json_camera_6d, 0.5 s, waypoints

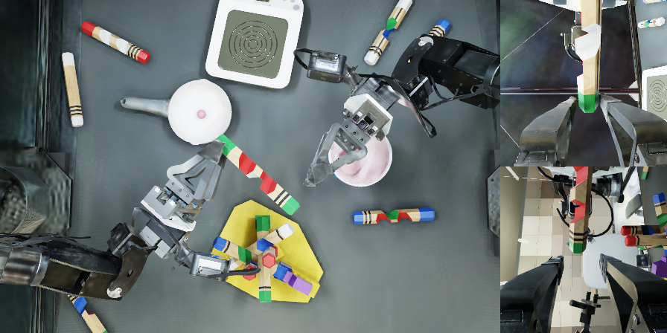R 83 16 613, -71 70 -3, 5 8 100, 35. L -40 -22 626, 68 -73 2, 10 12 99, 21. Camera 863, -6 -7 -100
{"right": {"position": [0.083, 0.016, 0.613], "rotation": [-0.704, -0.704, 0.092, 0.046, 0.085, 0.995], "gripper": 0.035}, "left": {"position": [-0.040, -0.022, 0.626], "rotation": [0.729, 0.667, -0.153, 0.096, 0.121, 0.988], "gripper": 0.021}}

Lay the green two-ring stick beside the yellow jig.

{"right": {"position": [0.115, 0.027, 0.609], "rotation": [-0.412, -0.864, -0.288, -0.049, -0.295, 0.954], "gripper": 0.036}, "left": {"position": [-0.077, 0.018, 0.669], "rotation": [0.375, 0.798, -0.471, -0.008, 0.511, 0.859], "gripper": 0.000}}
